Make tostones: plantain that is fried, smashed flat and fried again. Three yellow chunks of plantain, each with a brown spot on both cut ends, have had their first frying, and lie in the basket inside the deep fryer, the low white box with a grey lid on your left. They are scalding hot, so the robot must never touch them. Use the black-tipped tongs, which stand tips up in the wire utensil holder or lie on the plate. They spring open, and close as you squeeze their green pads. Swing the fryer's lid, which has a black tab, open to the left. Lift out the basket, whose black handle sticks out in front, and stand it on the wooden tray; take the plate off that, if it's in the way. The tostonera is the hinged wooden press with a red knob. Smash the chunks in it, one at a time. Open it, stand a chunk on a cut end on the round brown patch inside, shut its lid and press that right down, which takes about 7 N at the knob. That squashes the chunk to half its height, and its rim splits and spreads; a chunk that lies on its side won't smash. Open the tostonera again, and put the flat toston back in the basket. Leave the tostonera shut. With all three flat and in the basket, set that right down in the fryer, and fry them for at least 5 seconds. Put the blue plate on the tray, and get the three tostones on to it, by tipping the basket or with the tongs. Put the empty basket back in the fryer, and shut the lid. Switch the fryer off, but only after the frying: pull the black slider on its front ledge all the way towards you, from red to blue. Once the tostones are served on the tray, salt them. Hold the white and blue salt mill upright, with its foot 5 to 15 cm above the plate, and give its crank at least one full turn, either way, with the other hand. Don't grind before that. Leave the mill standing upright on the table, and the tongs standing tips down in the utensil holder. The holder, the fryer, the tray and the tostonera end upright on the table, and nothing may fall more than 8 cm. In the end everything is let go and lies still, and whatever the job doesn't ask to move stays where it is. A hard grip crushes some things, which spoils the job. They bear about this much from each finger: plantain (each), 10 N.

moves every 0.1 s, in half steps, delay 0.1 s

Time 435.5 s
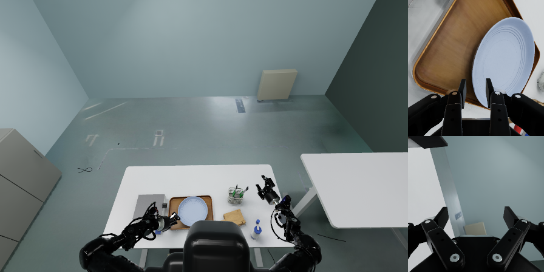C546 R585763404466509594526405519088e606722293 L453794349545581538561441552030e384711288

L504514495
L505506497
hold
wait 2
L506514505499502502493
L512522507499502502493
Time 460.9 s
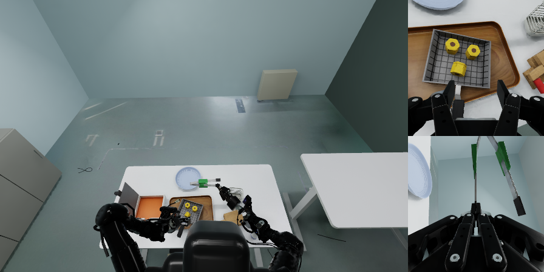C546 R515754389436492577512401500004e593732299 L466774347538578550593470478062e406674311

L511476533500486466500
L511478530500486466500
L511478530500486466505e463534479
L510478529500488466505e467536480
L508480528497486466506
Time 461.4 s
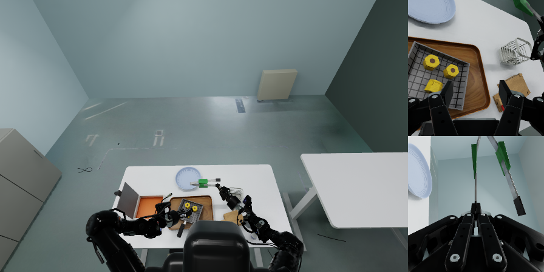C546 R515754389436492577512401500004e593732299 L471766355555562556580442486067e397680306

L508480530497486466500
L512478529500488466505
L511480527499488467500
L512480529499488467505
L515480528500488466500
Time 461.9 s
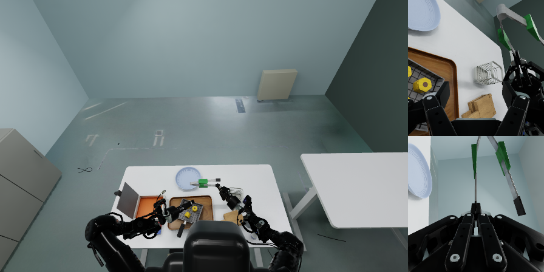C546 R515754389436492577512401500004e593732299 L475759363565543562559419494074e393688305

L515484526500490466505
L515484526499490467500
L517482527497488466505
L521480525498490465500e500558497
L519482524498490465505e501566493
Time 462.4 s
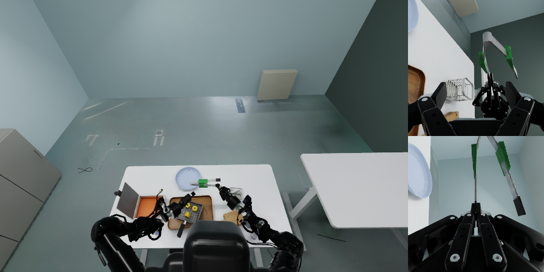C546 R515754389436492577512401500004e593732299 L479752371569520570531405498081e394698306

L514488524497488466500
L516488524497488466505
L521482525498490465500
L514492512498496480500e508546491
L507504501e497528487
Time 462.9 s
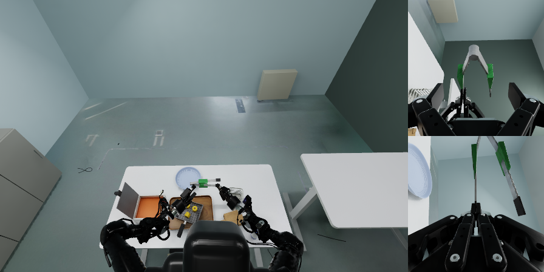C546 R515754389436492577512401500004e593732299 L484745378565500576501400499087e396711306

L497510497
L498506499
hold
hold
L513500516500500500495
L522498529500498500495
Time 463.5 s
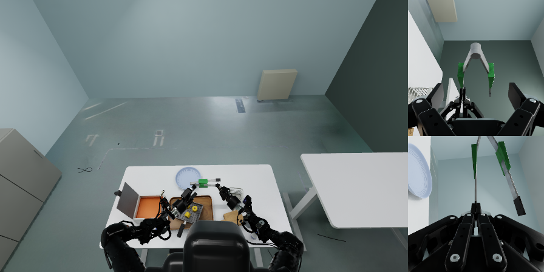C546 R515754389436492577512401500004e593732299 L484746379565500576500400500087e396715305

L527492530
L517494517e509528495
L514496514503500500495e508532491
L510508513498498499495
L515504513
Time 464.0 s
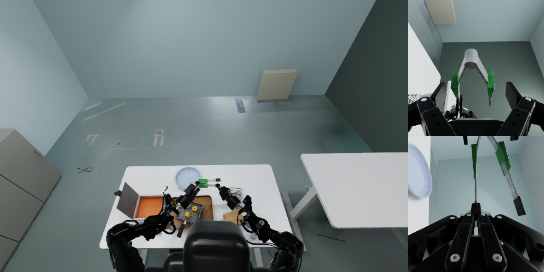C546 R515754389436492577512401500004e593732299 L488745385564499577500400499080e400719306

L514496512
L513494513e510518498
L511496512e509522495
L509504511
L509504508
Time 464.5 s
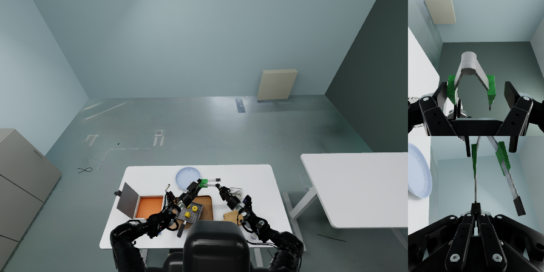C546 R515754389436492577512401500004e593732299 L491745388564499577500400499079e402722307

L506498505501500498474
L502498501503500500474
L503498500501500498483
L503496500500500500494
L503496500500500500495
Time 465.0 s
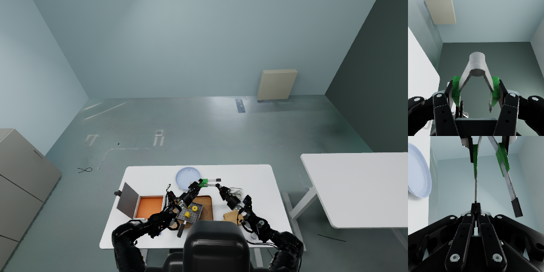C546 R515754390436492577512401499004e593732299 L491746389564499577500400499058e403723307

L501496498501500498495
L501496498501500498505
L501496498
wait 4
R500502500500500500518
R500502500500500500518
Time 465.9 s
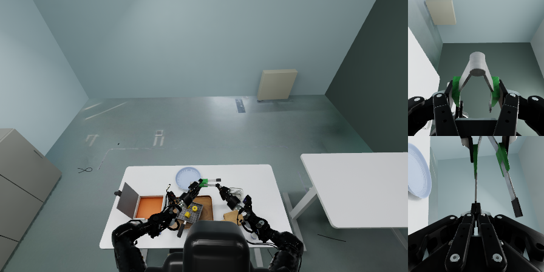C546 R515754390436492577512401499006e593732299 L491745389564499577500400499058e403723307

R498502499500500500514
R500498500 L499506502
L499506502
L497506503
L499504502
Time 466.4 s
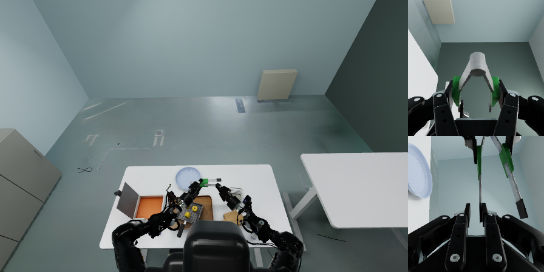C546 R515755389436492577512401500021e594732299 L492745389564498577499400498058e403723307

R522498480488500490500
R543500458475500479500
R548506452481496473500
R538516454486492473500
R523526454492484470500 L489506488504506514490
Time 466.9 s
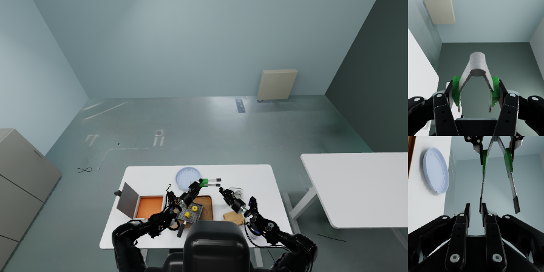C546 R520756381435512575498401513021e604723295 L492745389564499577500400499058e403722307

R512530455499480467500 L481510476508512528490e469474487
R507532457500478469505 L470510477511514533477e462466484
R503532456500476469505 L468508479510514532479
R505532457500476469505 L467510477509512533485
R503532456500478469500 L470506477511512533489
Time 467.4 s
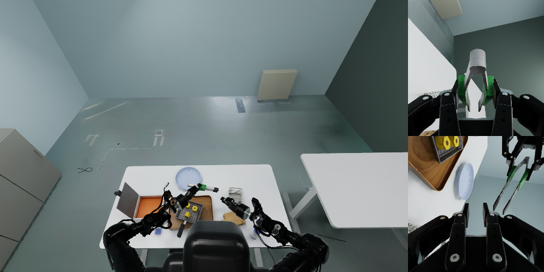C546 R522765369428533561467406512026e610714293 L488748382571510569523403490044e397715305

R503534456500478469500 L470506477511514533489
R500532456499476470500 L470506477510514532489
R503532459499476470500 L470506477510512532490
R502532457502476470500 L471508476510512532490
R503534456502476470506 L471506476510514532490
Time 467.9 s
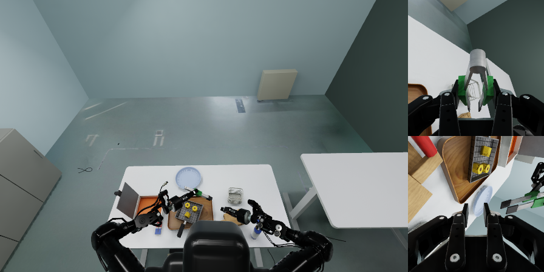C546 R523774357429554545440420502028e611708294 L481751375574526561549416477044e391705302

R502532454499476470506 L470506477511514533490
R500532456500478469506 L471506478513514532490
R498532456502476470500 L472508477510514532490
R497532453499476470500 L471508476510512532490
R499532455499476470500 L472504477511512530490
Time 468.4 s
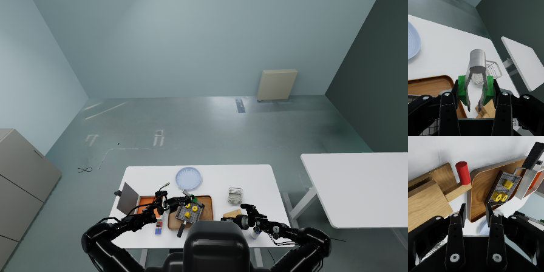C546 R524784345439573530421440488035e609706297 L475754369572543555567436462044e387696298

R497532453500474472500 L471508476510514532490
R497532453500474472500 L472508477511514533490
R496518473498486483500 L472506477510512532490
R494502492501496496500 L474506475510514532490
L472506477510514532490
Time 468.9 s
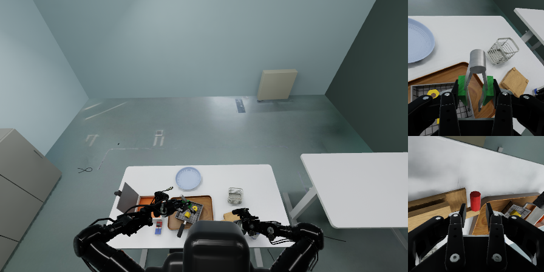C546 R524791336452585521413458474035e606706302 L469757362564558550576461448044e385689294

L472506477510512532490
L474506478510512529490
L480504481509510523490
L482504485507508519490
L489502491502504510490
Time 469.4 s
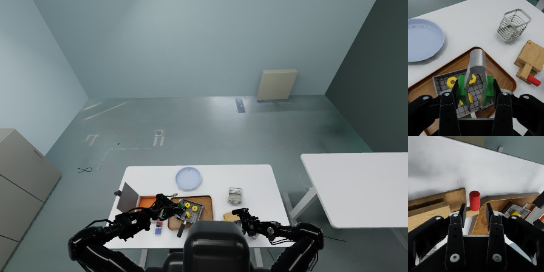C546 R523791335452585521413458474035e606706302 L463759356553569549576486437044e384685291

Re496490507 L491502495504504508490
Re496488507 L488504493504504511490
R497496503 L488504490503504513490
L488504490504506514490
L488504490504506514490
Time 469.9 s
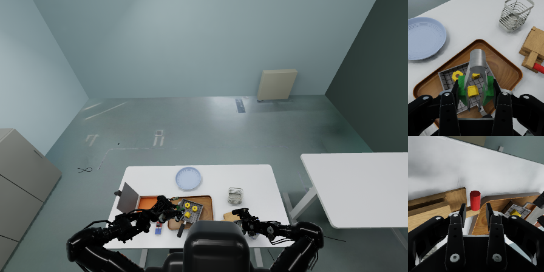C546 R523791336452585521413458473035e605705303 L460760354548573549574496433044e384684290

L492502494502502507490
L496498499
hold
hold
hold
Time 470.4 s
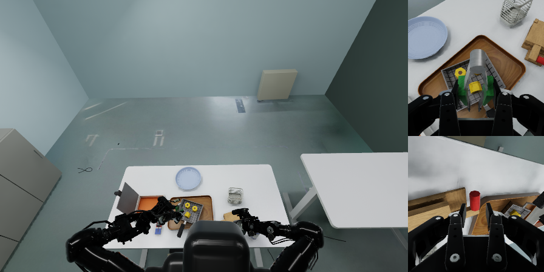C546 R523791336452585521413458474035e605705304 L459760353546574549573500432044e385684291

hold
R489520504 L513512522488494508514
R479540509 L528526542477486518509
R474550507 L544522553476488519500
R471548507 L547524550475488518495
R482528503 L546524554476486519495
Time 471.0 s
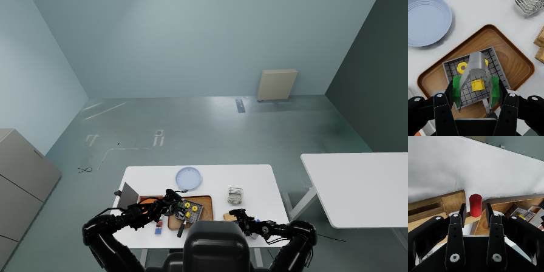C546 R520798338452585522413458474035e601709306 L463766360532586540580498441058e395684304

R494510498 L547524553475488521500
L547526550476488519506
L542526546479490516500e620492553
L529518527487494510500e589484530
L520516519496498507500
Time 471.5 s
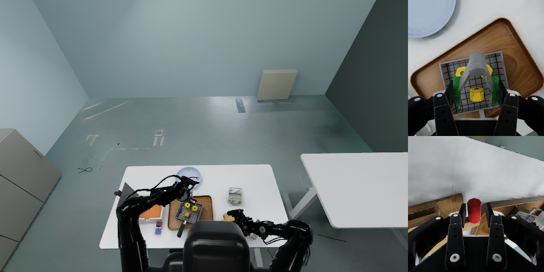C546 R518800338452585521413458474035e599712308 L471772372514597522588499452058e419684321

L512528510
Re496492507 L507534504496500502500
Re496492507 L503530500e526502506
R497498503 L501524498e525494505
L505512504
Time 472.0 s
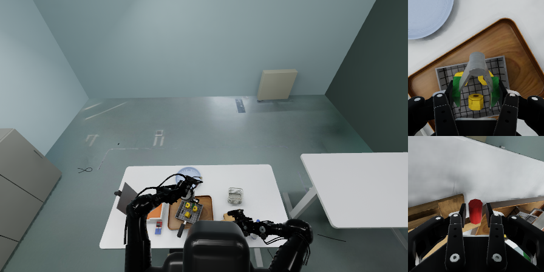C546 R518801338452585521413458473035e599711308 L473779374511597520588500453058e427685324

L506512502
L503516500
L501520498
L500516500
R500500500500500500464 L501510498499500502490
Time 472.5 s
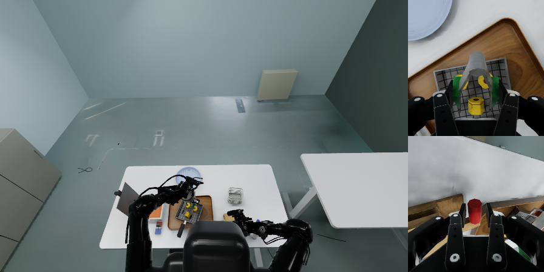C546 R518801338452585521413458474035e599711308 L474782375511597520588500452058e429686324

R500500500500500500464 L501504498e509496502
R498498499499500502478 L501502498500500500482
R498498499499500502478 L502498501501500498484
R498498499500500500478 L501500498500500500488
L500500500500498500489
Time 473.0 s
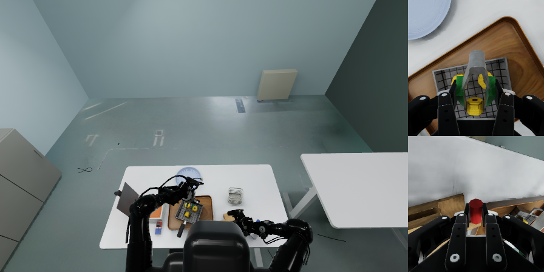C546 R518801338452585521413458474022e599711308 L474782375510597520588500452049e430686325

L500500500500500500489
hold
hold
hold
hold
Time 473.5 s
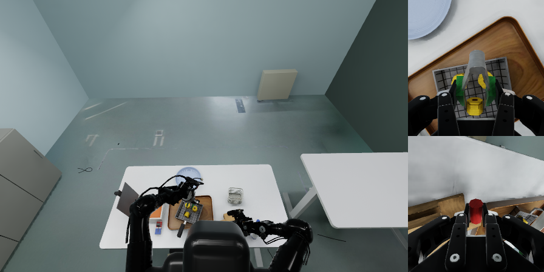C546 R518800338452585521413458474022e599710308 L474782375510597520588500453049e430685324

hold
R504456501 L500454497505500497490
R513412503 L498408493511500493490
R525408511 L507414495516502490490
R531424516 L518448491516504490490
R533432517 L525468482513508490490
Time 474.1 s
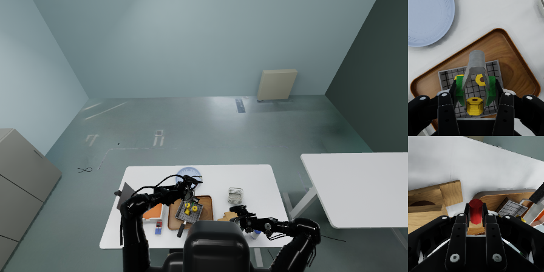C546 R521786338452585520413457474022e603702306 L475770373515595527587500452049e424677321

R523458514 L516480490508506494490
R528462516 L520488488511506491490e494482492
R539452519e519454474 L534490484516508487490e494484492
R549444523e523450467 L540490477517512489490
R533464520 L523494485511508493490
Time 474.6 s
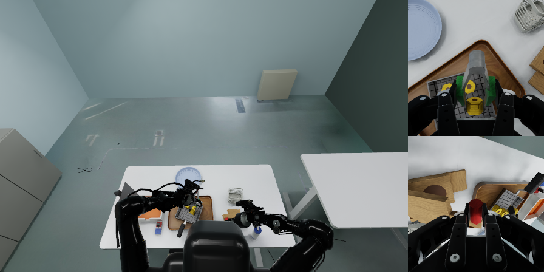C546 R529774340452585520413457474022e609692300 L483765369526589537584498445049e421673319

R537470521 L524494484509508492490
R550464524 L535492483515508489490
R562458529 L543494473516510487490
R542472522 L525498482509508492490
R543480523 L524500484508508491490
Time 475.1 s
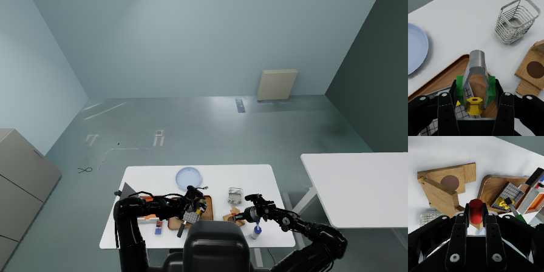C546 R539766343452586520413458473022e613686293 L491763365537581546579499439049e420674319

R558478527 L533496483514508486490e506502502
R572476532 L537498474514510486490e512504505
R548484524 L525500479508508494490
R548494524 L524502484508508491490
R562496529 L533502483513510487490
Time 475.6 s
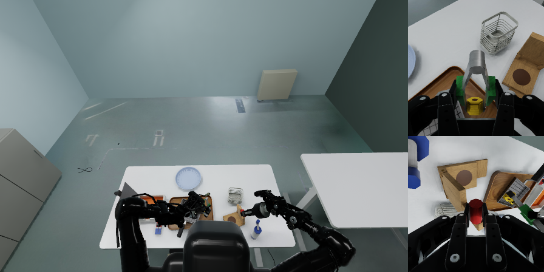C546 R551762347452585519414457473022e615685288 L498762362548571551574498433049e421676320

R577498533 L537504474513512485490
R550500524 L521506481506506492490
R523500514 L527508481509508489490e521514510
R509498508 L548502477518514479490e528530516
R508498509e496486505 L555510465519518477490
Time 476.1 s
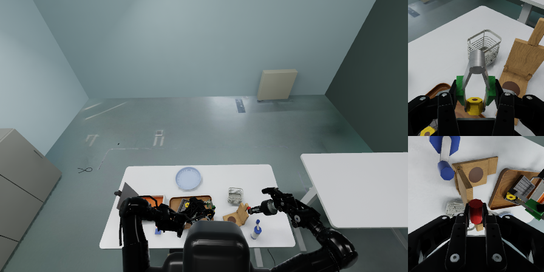C546 R561763351452585520414457473022e616685286 L507761358561557555568498427049e424681322

R508498509e496484505 L551516467518516476490
R508496509 L548518470517516473490
R505498507 L546520473516516474490e495598503
R503498505 L546520473516516474490e487606494
R502498504 L541522479515512473490
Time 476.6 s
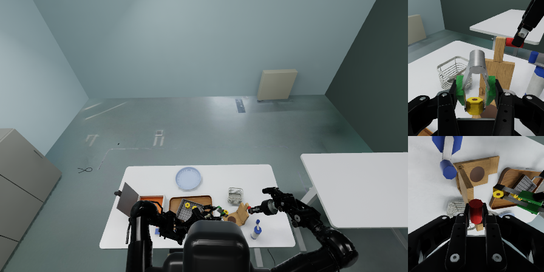C546 R562763351452585521413458474022e615683286 L521762351580529552554499416049e428699324

L538530480513512475490
L538536477515514476490e488622461
L517544486508506484490e482608456
Re495486506 L495554496499496494490
Re495484506 L497540497
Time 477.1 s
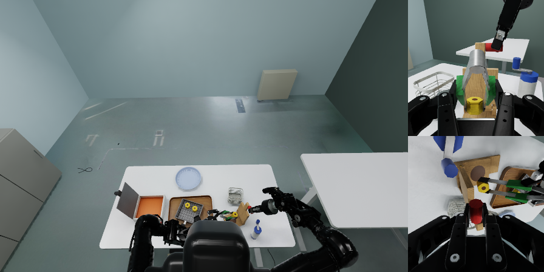C546 R562762352452585521413458474022e615683286 L528769348589507546546501411049e427723318

L500526497500500497490
L500520497e488540471
L498520499e488538471
L493522502
L495520503
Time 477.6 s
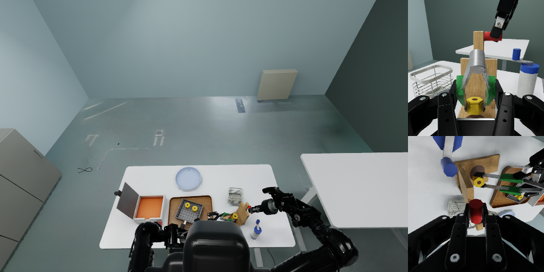C546 R562762352452585521413458474022e615681287 L529775347589505546546500411049e425732313

L500516500
L501512498e490530471
L500508497e488526474
Re496490505 L490510502
Re496490505 L496504502
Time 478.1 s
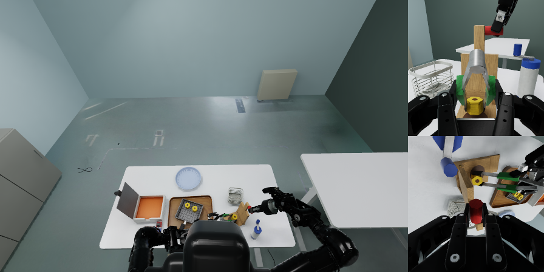C546 R562762352452585521413458474022e614681287 L529778347589505546546500411049e424736309

hold
hold
hold
hold
hold
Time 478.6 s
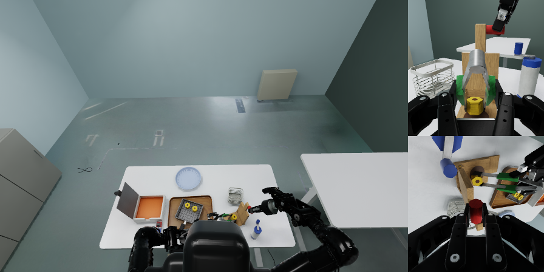C546 R562762351452585521413458474022e614680287 L528778347588506546546500411049e424736309

hold
hold
L500500500501500498509
hold
hold
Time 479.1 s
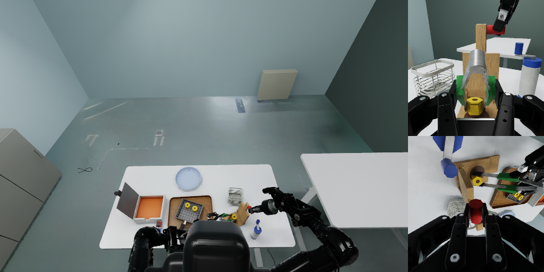C546 R562762352452585521413458474022e614680287 L528778347588505547547500412050e424737309

L501498498500502500509e493510489
Le493510489
L494504501
L500502500500500500509
hold
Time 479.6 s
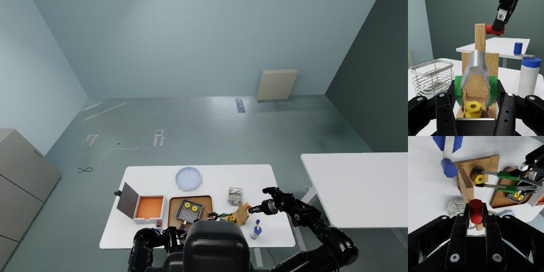C546 R562762352452585521413458474022e614680287 L528778347589505546546500411054e423738308

hold
L501500498500500500509
hold
hold
L500500500500500500509
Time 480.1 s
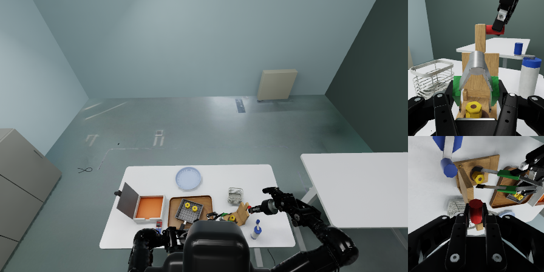C546 R562762352452585521413458474022e614680287 L528778347589505546546500411058e423738307

hold
hold
L500500500500500500509
hold
L487472497496500505500
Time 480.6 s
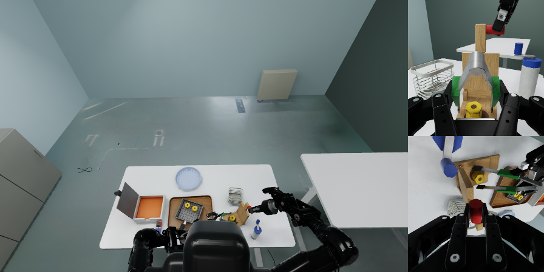C546 R562762352452585521413458474022e614680287 L528778347589505546546500411060e422737307

L477446494494498510500
L472440503498498509500
L462452520494496513500e446456505
L451460537488490521500e445446503
L459466533493492515500
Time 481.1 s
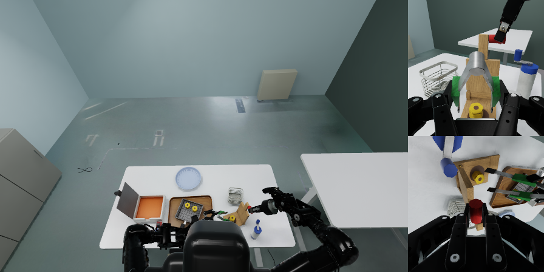C546 R562762352452585521413458474022e614679288 L522768348586518547548499412060e413728310

R472498490 L464472530496494515500
R444498482e491486511 L463476532492492516500
R431498476e489486517 L461466538493492518500
R459500487 L474476525497494510500
R458508485 L479478525497494510500
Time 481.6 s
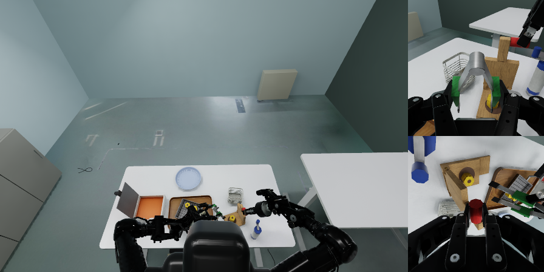C546 R552762349452585522413458474022e612678289 L513762354580534550554499416060e406717312

R443516481 L477484525492494516500
R431522474 L475470534493494518500
R457516483 L484478523497496510500
R460522482 L496482520497498510500
R447534479 L500492518490498515500
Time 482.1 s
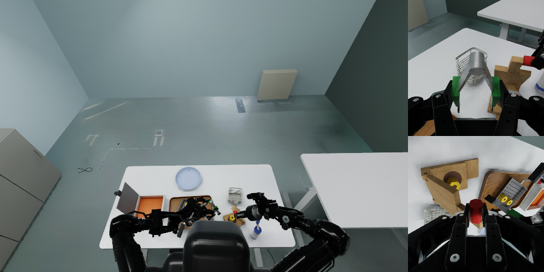C546 R540765345452585522413458474022e610678295 L509759359573547550557499418060e404708314

R440542476 L504482524492498516500
R464528483 L503486515495498512500
R469534484 L511488515495500512500
R459548484 L517496514490500515500
R453558481 L523490519492500516500
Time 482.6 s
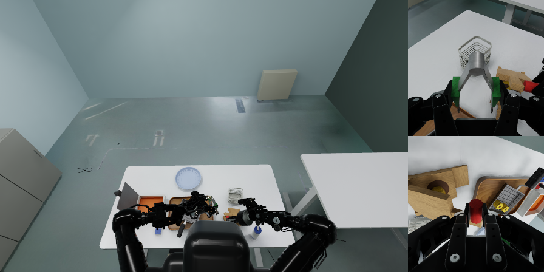C546 R529774342452585522413457474022e605682303 L509758363565560546558499419060e409703317

R472538487 L515492513495500509500
R481544489 L508492506
R478558489
R478562489
R488554493
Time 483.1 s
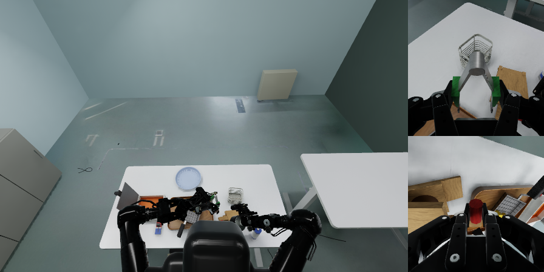C546 R521785339451585521414457474022e598690311 L512757364562565544558500419060e413700320

R494546495
R500532497
R503528497
R503528497
R504528498
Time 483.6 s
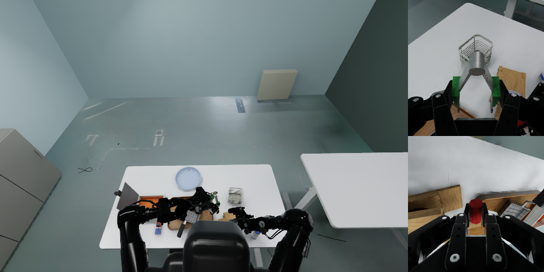C546 R518793338451585521414457474022e595696314 L512756365562565544558500419060e413700320

R507518498
R507516498
R505520497
R504524498
R504522498
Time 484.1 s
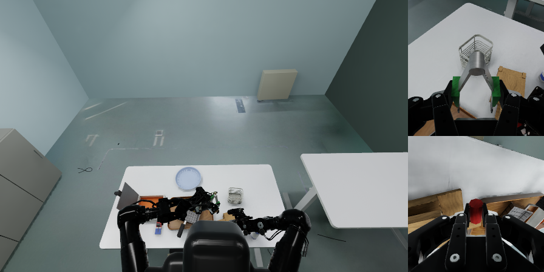C546 R517797338451585521414457474022e594699315 L512756365562565544558500419060e414700320

R505518497
R507512498
R507508498
R507508498
R507508498
R507508498
R507506498
R507506498
R507506498
R507508498
R507510498
R507508498
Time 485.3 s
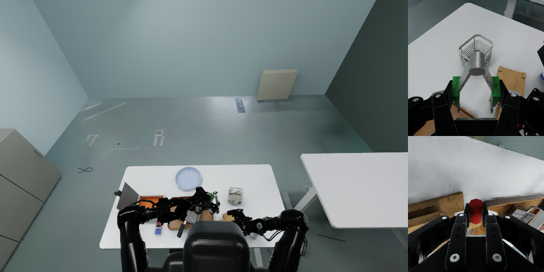C546 R517799338451585521414457474022e593700315 L512756365562565544558500419060e414700320

R507508498
R507506498
R507506498
R507506498
R507506498
R507506498
R507506498
R507508498
R507508498
R507508498
R507508498
R507508498
R507508498
R507508498
R507508498
R507508498
R507508498
R510478501
R514448502
R515428504
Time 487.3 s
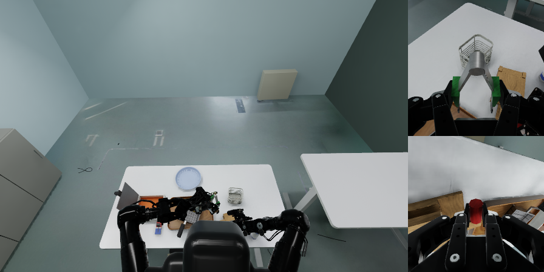C546 R518797338452585521413457474022e594699315 L512756365562565544558500419060e414700320

R510456506
R518458507
R525442511
R532432514
R521458510
